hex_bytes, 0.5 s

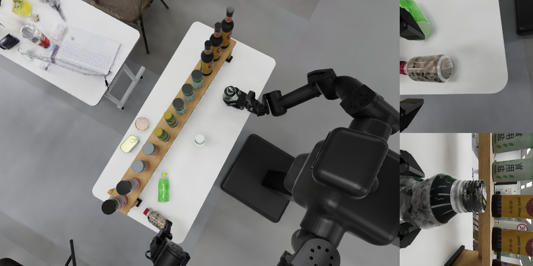R 162 1099 384, -82 26 51, 52 0 85, 70. L -183 1021 -329, -21 97 15, -57 0 -82, 90. Camera 1124, 0 99 14, 100 0 0

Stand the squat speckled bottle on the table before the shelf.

81D7FF7E07F280380926E8107F8A7980080080027B
